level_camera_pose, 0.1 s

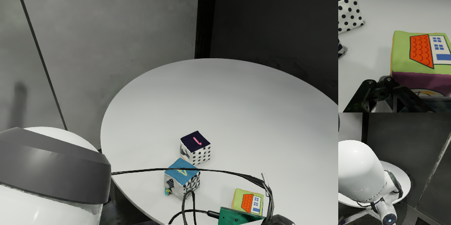R 212 708 397, 24 44 87, 96 0 -27, 71. Camera 747, 0 65 76, 100 0 0
R553677349524544587596500473071

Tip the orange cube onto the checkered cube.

R552673349523544587597499475031
